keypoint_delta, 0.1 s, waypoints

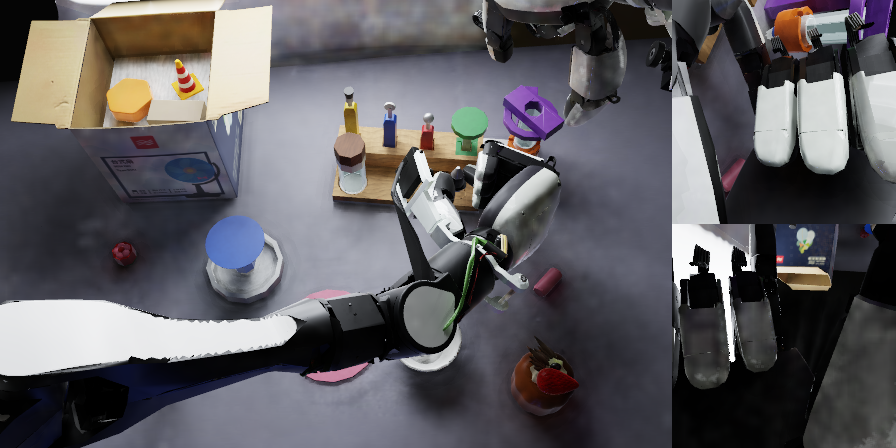R 141 504 411, -39 88 -29, 61 1 -79, 70, tips 37 120 70, 41 24 77, 22 73 5, 37 71 -9, 48 71 -25. L 81 665 405, -23 87 44, 92 5 39, 13, tips 45 -89 67, 44 -50 71, 22 -72 11, 34 -72 -3, 47 -70 -18. Camera 712, -7 88 47, 100 8 0

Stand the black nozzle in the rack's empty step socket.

R500500500497500503503499494t500499500i500502500l500500500 L503511503486499494509500504t500500500r500500500
